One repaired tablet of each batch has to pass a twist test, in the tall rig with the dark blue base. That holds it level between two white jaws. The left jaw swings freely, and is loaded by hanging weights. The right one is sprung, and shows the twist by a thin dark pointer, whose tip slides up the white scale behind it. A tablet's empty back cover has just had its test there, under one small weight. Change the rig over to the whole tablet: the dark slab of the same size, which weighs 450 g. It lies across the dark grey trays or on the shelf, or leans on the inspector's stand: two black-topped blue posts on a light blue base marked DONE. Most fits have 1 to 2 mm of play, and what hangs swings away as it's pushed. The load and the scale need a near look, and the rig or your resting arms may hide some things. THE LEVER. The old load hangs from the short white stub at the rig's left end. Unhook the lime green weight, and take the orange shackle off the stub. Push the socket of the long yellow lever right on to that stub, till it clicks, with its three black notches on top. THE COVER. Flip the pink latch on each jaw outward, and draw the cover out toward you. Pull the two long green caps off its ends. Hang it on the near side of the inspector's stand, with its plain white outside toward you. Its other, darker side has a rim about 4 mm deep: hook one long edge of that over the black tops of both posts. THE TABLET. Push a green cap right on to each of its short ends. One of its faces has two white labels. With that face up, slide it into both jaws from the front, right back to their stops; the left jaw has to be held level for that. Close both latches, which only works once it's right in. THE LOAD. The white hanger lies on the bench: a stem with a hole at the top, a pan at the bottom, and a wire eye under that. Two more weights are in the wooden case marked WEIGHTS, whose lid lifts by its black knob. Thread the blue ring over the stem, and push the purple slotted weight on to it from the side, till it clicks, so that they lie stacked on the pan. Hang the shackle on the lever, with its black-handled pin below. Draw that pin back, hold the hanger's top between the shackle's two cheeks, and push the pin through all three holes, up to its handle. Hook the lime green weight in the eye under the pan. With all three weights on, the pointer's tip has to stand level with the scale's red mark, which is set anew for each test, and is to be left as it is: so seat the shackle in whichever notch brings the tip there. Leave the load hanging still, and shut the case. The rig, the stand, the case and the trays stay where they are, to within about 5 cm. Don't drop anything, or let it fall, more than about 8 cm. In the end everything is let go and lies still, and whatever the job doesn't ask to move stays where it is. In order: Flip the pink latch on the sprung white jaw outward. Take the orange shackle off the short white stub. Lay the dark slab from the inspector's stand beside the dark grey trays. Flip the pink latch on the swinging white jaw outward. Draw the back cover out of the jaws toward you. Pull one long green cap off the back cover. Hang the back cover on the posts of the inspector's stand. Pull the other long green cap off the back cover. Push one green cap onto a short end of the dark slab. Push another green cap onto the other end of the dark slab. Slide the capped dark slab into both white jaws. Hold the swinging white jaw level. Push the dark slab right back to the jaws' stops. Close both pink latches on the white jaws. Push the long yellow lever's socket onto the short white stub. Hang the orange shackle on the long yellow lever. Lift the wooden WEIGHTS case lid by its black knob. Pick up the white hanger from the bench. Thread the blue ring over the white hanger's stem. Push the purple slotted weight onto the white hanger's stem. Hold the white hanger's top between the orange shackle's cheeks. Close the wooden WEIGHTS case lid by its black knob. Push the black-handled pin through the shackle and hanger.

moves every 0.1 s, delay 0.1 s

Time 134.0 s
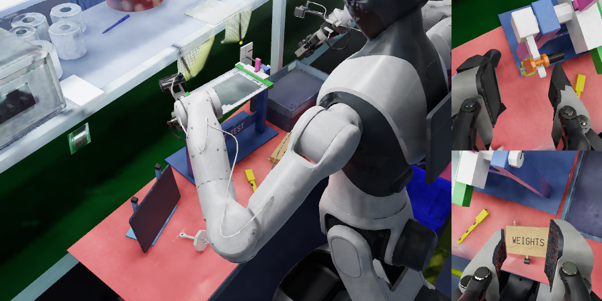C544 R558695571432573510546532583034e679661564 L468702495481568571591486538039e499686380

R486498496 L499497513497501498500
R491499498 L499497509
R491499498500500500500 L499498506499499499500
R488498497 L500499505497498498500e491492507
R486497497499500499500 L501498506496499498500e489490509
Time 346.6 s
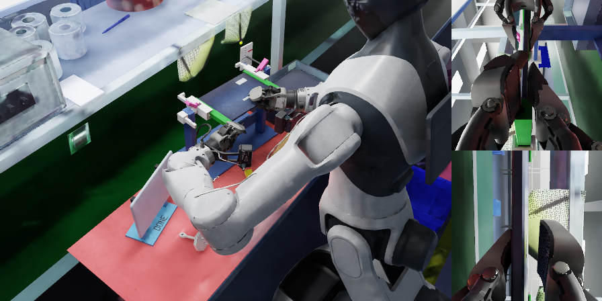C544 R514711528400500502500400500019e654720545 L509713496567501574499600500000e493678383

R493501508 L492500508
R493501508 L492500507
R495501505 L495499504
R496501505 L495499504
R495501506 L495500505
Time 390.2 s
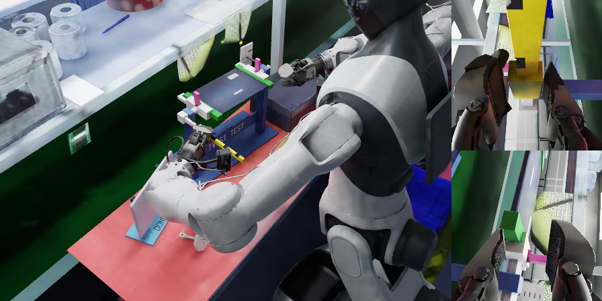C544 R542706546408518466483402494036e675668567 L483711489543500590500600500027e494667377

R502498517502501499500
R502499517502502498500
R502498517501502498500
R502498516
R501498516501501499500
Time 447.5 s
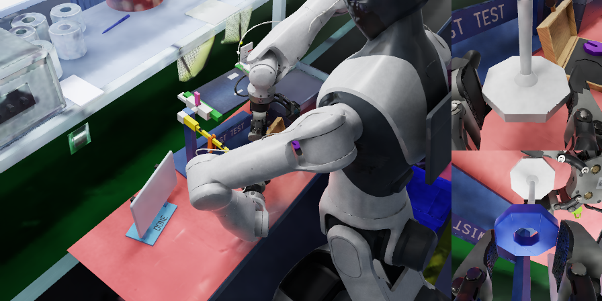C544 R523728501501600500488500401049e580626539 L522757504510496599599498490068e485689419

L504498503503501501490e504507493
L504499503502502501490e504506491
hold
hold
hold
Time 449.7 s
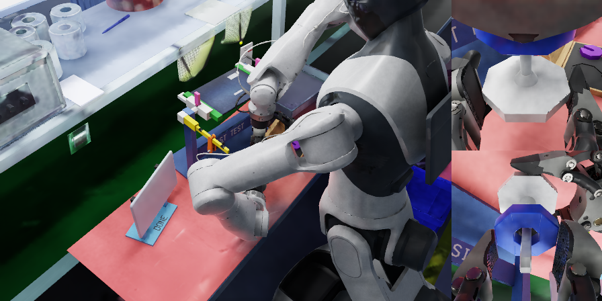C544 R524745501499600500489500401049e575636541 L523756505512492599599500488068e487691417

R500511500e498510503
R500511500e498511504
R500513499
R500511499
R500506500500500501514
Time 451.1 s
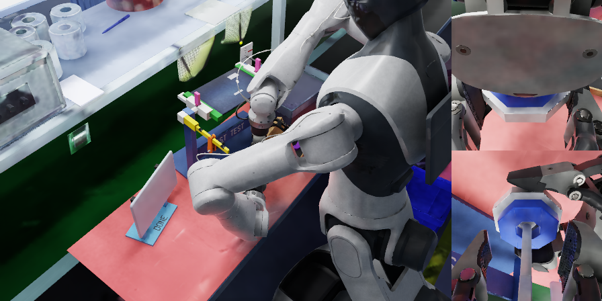C544 R524750500499600500489500401061e575641542 L523756505512493599599500488068e487691417

R502445507500503501500
R507453514499506501500
R508475516499506501500
R507493514499505501500
R508502512499504500500
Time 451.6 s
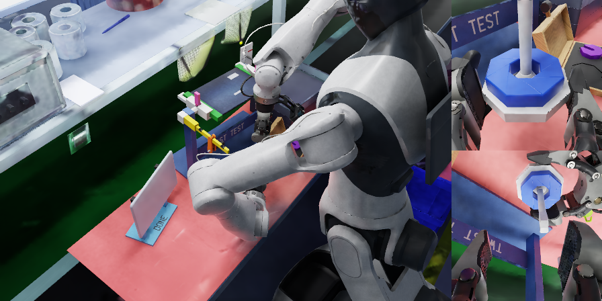C544 R527732505499600499483499402061e583629546 L523756505512493599599500488068e487691417

R509504512499505500500e508493505
R509504512499505500500e508492504
R508503514500504500500
R507503513499505500500
R508504513499505500500
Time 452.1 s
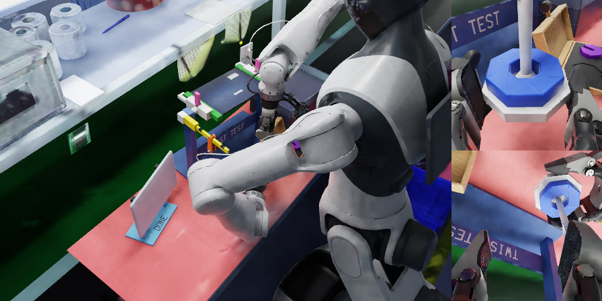C544 R531734510498600497475497403061e587627550 L523756505512493599599500488068e487691417

R506503508499503500500e505494501
R506504507499503500500e504494499
R505506510501504501500
R508508510500505500500
R509508510499505500500
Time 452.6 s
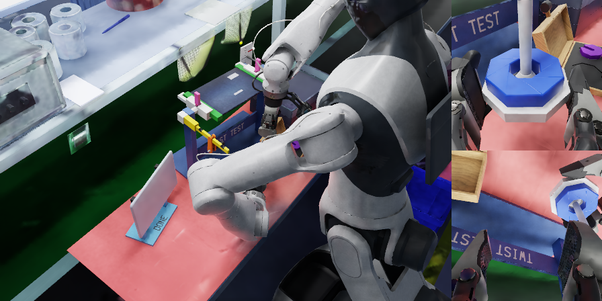C544 R534736515497600496468495405061e590626552 L523756505512493599599500488068e487691417

R508508510499504500500
R508509510499505500500e505498503
R508509510499505501500e505497502
R508508512500504501500
R505504507
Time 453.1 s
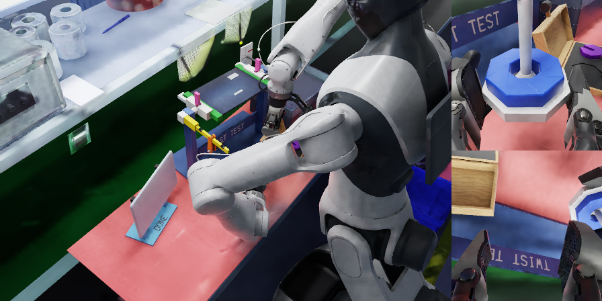C544 R538741520496600495461493408061e592627556 L523756505512493599599500488068e487691417

R505505505500503500500
R506508506500504500500
R508511508500505500500
R508511509500505500500e502501503
R509511508500504500500e502500502
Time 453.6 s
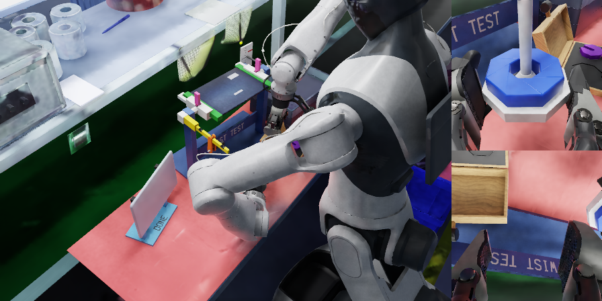C544 R541744523494600495455493411061e594629559 L523756505512493599599500488068e487691417

R507511509500504501500
R507511508499504501500
R508511508499505500500
R505506504500503500500
R506506504500503500500
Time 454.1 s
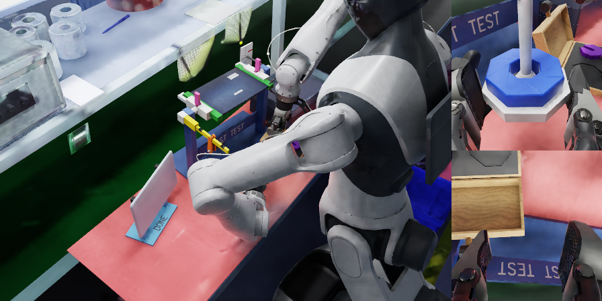C544 R544750527492600495449492414061e596631561 L523756505512492599599500488068e487691417

R507508507500504500500
R509511509500504499500e501502502
R509511508500504499500e500502501
R508510508501504499500
R508510508500504500500
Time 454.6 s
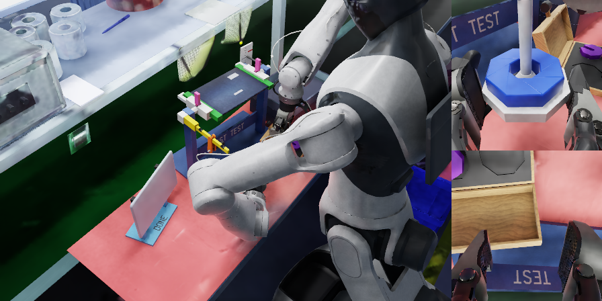C544 R547753530492600495444492418061e597632563 L523756505512492599599500488068e487691417

R508510508500504500500
R509511508500505499500
R506506504
R506506505500502499500
R507507508500503499500
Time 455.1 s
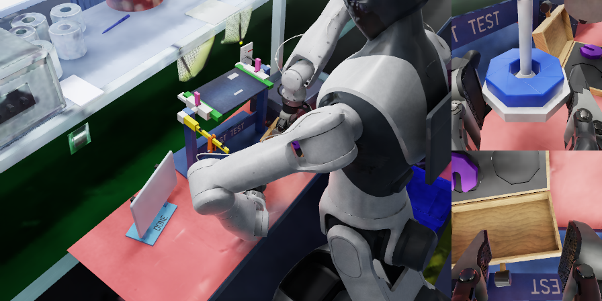C544 R551758533493600496438492422061e599635565 L523756505512492599599500488068e487691417

R509509509501504499500
R509509509501504499500
R510509508500504498500
R510509509500505498500
R509509509501504499500
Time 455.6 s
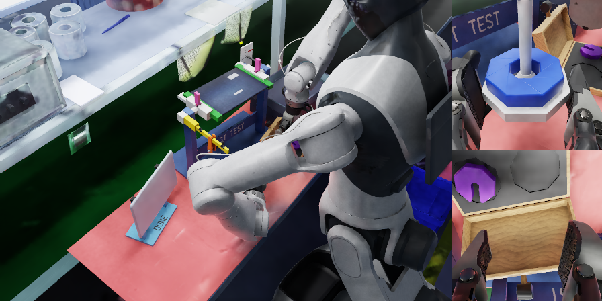C544 R555762537494600497433494426061e600638567 L523756505512492599599500488068e487691417

R509509509501504499500
R506506505
R505505505500502499500
R505505507500503499500
R507506507500503498500
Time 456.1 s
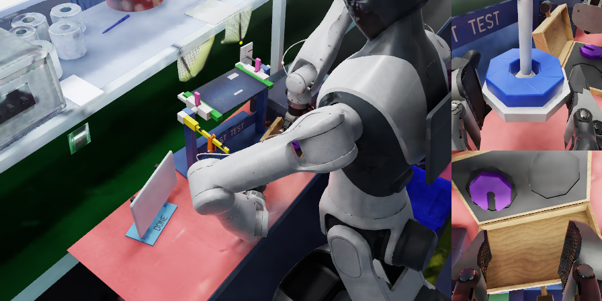C544 R558765540496600498430496429061e601640568 L523756505512492599599500488068e487691417

R506506506500503499500
R505505505500502499500
R505504505500502499500
R504504505501502499500
R504504504
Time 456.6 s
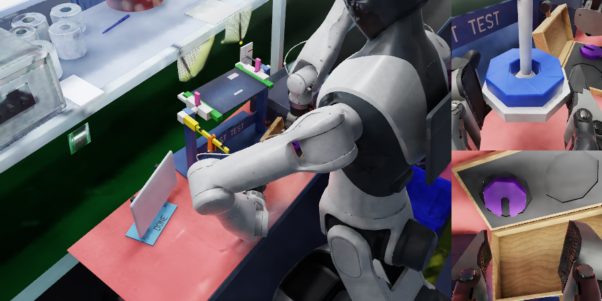C544 R561768543498600499427497432061e602641570 L523756505512492599599500488068e487691417

R504503504500502499500
R504503504
R503503504
R503502503500501499500
R502502502
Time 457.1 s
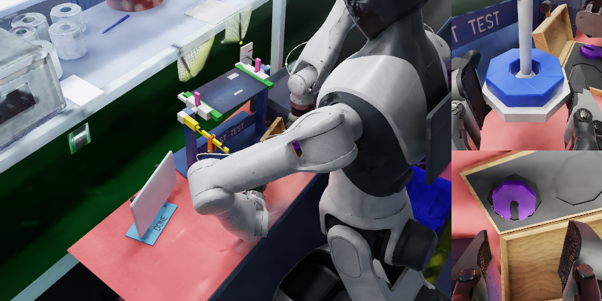C544 R563770545499600499425498434061e603642570 L523756505512492599599500488068e487691417

R503502502500502499500
R504503503
R503502504
R502502504501501499500
R502502503
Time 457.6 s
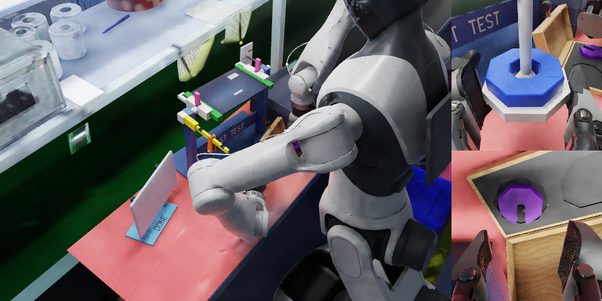C544 R564771546500600499424499435061e603643571 L523756505512492599599500488068e487691417

R502503503501501500500
R503503503500501500500
R503502502
hold
hold
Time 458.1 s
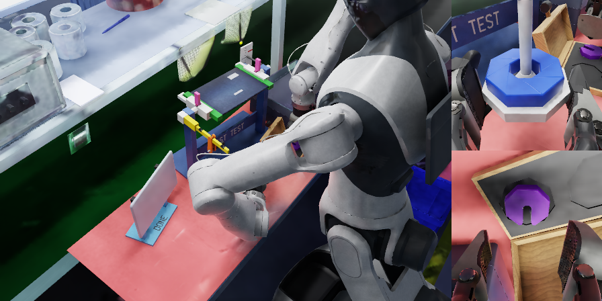C544 R565772547500600499423500436061e604643571 L523756505512492599599500488068e487691417

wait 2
R500506500
R500512500
R500515500
R500515500
R499515500
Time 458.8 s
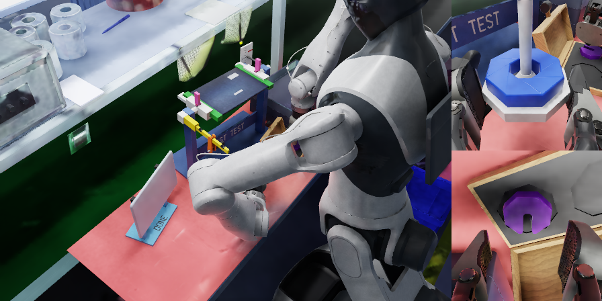C544 R565776547500600499423499436061e603647571 L523756505512492599599500488068e487691417

R500511500
R500510500
R499511500
R500508500501499499470
R500503500501499499470
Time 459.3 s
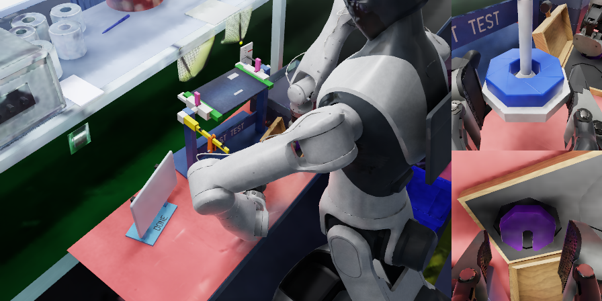C544 R565782547500600499423500436055e601651571 L523756505512492599599500488068e487691417

R499500500501500500481
R499500500500500500488
R500500500500500500488
R500500500500500500488
hold
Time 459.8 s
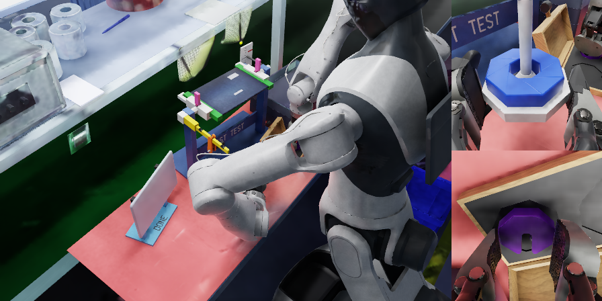C544 R565782547501600499423500436044e600650571 L523756505512492599599500488068e487691417

hold
R500478497500498500490
R501456494500496500490
R500453482500490500490
R500461472499484499490e501470491
R493467463499481498490
R483468462500481499490
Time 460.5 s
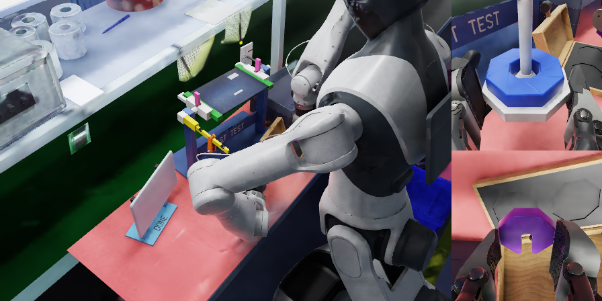C544 R566765539504600498434501424044e602639568 L523756505512492599599500488068e487691417

R483477472500486501490
R488487484500492501490
R492492489500494500490e489489486
R491491489500494500490e488489485
R491491490501495500490
